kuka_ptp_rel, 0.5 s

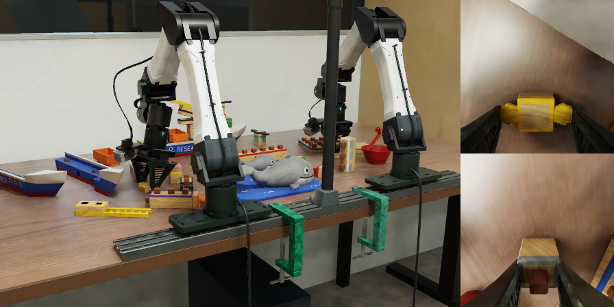R joints -13 116 76 -51 0 -92, 347 -324 32, -2 0 -100, 98 -18 -2, 31. L joints -1 112 67 -50 -14 -103, 315 293 21, -8 25 -97, 98 21 -3, 63. Camera -784 651 379, 86 -46 -24, -47 -88 0

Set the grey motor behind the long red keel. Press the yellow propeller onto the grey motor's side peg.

R: PTP_REL {A1 1.67, A2 -1.32, A3 5.41, A4 -7.15, A5 -4.57, A6 9.69}
R: GRIP(20.0)
L: PTP_REL {A1 -0.49, A2 -5.81, A3 9.17, A4 -13.83, A5 0.23, A6 1.71}
L: GRIP(52.1)
